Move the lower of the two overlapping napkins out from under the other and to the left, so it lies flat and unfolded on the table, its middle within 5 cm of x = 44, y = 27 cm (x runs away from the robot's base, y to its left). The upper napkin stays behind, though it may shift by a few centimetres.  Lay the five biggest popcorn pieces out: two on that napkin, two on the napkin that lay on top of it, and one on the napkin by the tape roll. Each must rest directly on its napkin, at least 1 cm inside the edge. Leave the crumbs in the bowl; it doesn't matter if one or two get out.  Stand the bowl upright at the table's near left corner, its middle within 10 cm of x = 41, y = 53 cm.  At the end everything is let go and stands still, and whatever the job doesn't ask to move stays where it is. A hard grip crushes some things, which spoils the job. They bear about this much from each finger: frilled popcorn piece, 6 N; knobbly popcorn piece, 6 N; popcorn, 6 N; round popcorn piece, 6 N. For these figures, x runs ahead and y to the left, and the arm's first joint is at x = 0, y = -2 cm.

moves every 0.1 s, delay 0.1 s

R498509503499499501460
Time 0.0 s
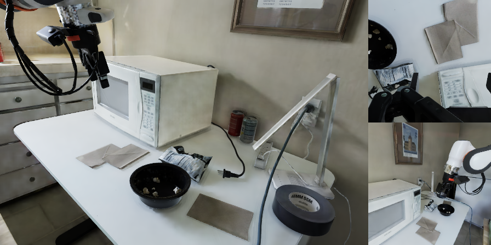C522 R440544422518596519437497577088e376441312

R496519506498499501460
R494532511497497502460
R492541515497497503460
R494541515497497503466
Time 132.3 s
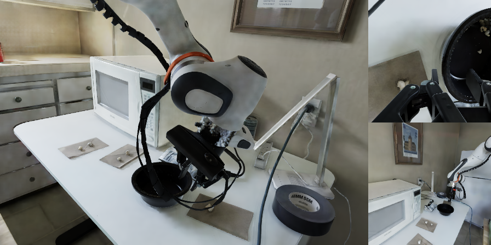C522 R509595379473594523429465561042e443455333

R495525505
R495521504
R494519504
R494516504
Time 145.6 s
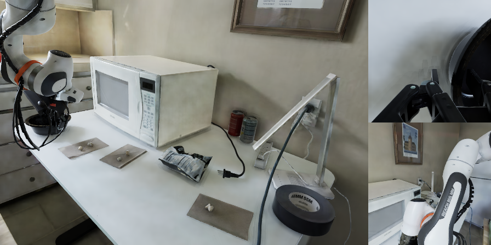C522 R369609479473594522429465561042e405468387

hold
hold
R503490497
R506482495
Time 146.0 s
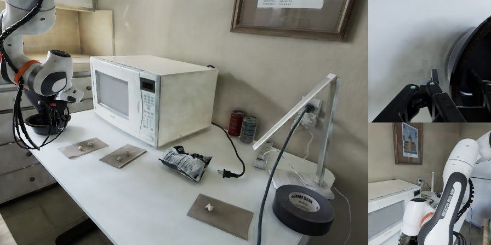C522 R369608479473594522429465561042e404467386

R509471491
R511464488
R509456486
R506451485497501502500
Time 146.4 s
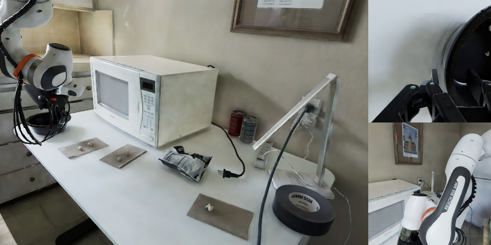C522 R372600479475594524428465560042e404462382

R503450487497501502500
R500452488497501502500
R498467490497501502500
R497482490497501503500
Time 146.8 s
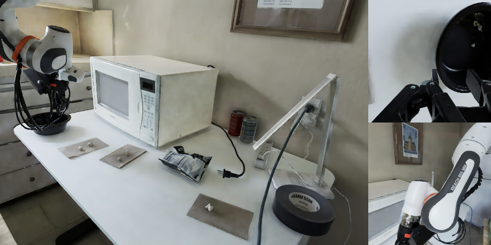C522 R373586478476594524428466560042e403455374

R497494491497501503500
R497501492497501503500
R497502494497500503500
R497501495498500503500
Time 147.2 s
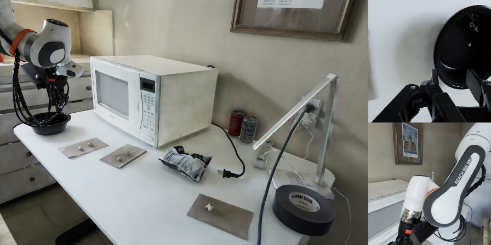C522 R373584477476594523428466560042e403453371

R497500497499500503500
R498499499
hold
hold
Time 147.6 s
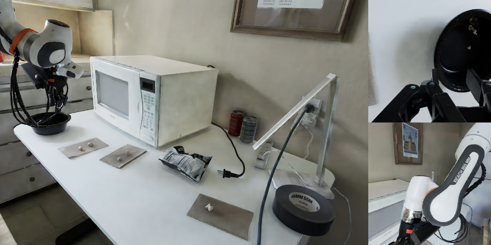C522 R372584476473594523429465562042e403453371

hold
hold
hold
hold
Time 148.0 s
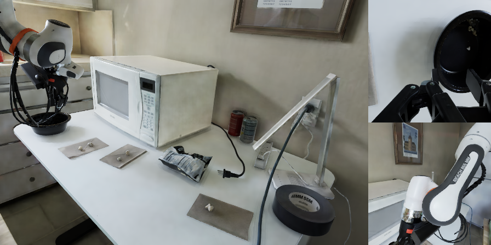C522 R372584476473594522429465561042e403453371

hold
hold
hold
hold
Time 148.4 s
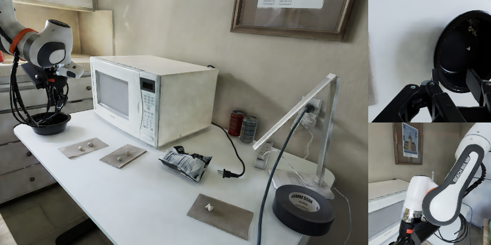C522 R372584476473594522429465561042e403453371

hold
hold
hold
hold
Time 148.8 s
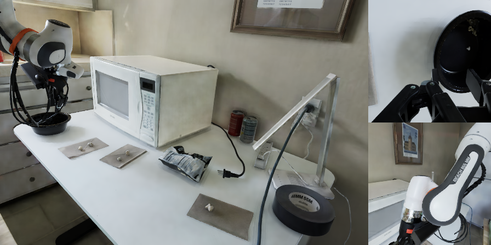C522 R372584476473594522429465561042e403453371

hold
hold
hold
hold
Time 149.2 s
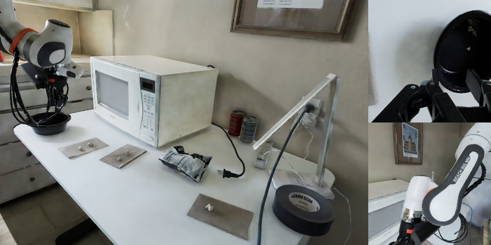C522 R372584476473594522429465561042e403453371

done
